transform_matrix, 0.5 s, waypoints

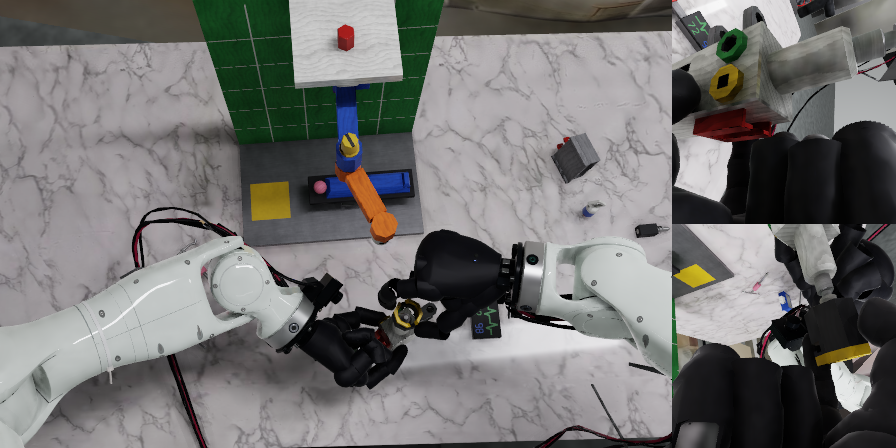R 312 -113 253, -57 51 -64, -66 -75 -1, 31, tips -18 -134 199, -6 -169 191, -30 -137 94, -13 -136 82, 2 -128 80. L 305 -105 131, 47 -73 -49, -84 -54 0, 33, tips -36 144 188, -25 178 183, -29 139 86, -18 136 76, 1 130 70. Camera 165 -24 1124, 29 0 -96, -2 -100 0
right matrix: 0.487 -0.663 -0.568 0.312 -0.421 -0.748 0.513 -0.113 -0.765 -0.011 -0.644 0.253; gripper: 0.031; thumb: -0.018 -0.134 0.199; index: -0.006 -0.169 0.191; middle: -0.030 -0.137 0.094; ring: -0.013 -0.136 0.082; little: 0.002 -0.128 0.080
left matrix: 0.264 -0.841 0.472 0.305 -0.412 -0.541 -0.733 -0.105 0.872 -0.001 -0.489 0.131; gripper: 0.033; thumb: -0.036 0.144 0.188; index: -0.025 0.178 0.183; middle: -0.029 0.139 0.086; ring: -0.018 0.136 0.076; little: 0.001 0.130 0.070

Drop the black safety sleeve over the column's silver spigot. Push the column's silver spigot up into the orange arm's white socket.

right matrix: 0.485 -0.664 -0.569 0.311 -0.423 -0.748 0.512 -0.114 -0.765 -0.008 -0.644 0.222; gripper: 0.000; index: -0.006 -0.170 0.192
left matrix: 0.264 -0.841 0.473 0.305 -0.411 -0.541 -0.733 -0.105 0.873 -0.001 -0.488 0.131; gripper: 0.000
